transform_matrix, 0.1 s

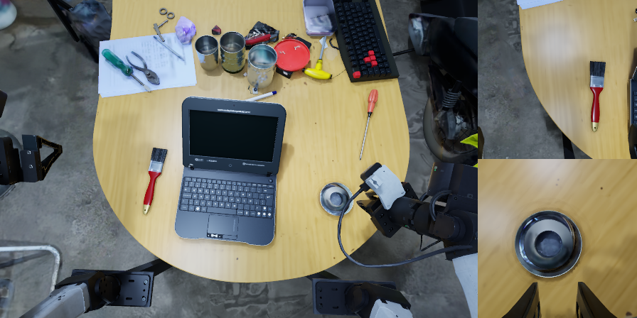R 231 -304 132, 31 26 -91, 67 -74 2, 28. L 273 350 322, 48 -1 -88, -3 -100 -1, 98. Camera 156 -11 723, 27 1 -96, 4 -100 0
right matrix: 0.669 0.674 0.313 0.231 0.620 -0.739 0.265 -0.304 0.409 0.016 -0.912 0.132; gripper: 0.028
left matrix: 0.879 -0.026 0.477 0.273 -0.026 -1.000 -0.006 0.350 0.477 -0.007 -0.879 0.322; gripper: 0.098

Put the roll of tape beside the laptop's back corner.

right matrix: 0.556 0.783 0.277 0.229 0.711 -0.621 0.328 -0.289 0.429 0.014 -0.903 0.107; gripper: 0.027
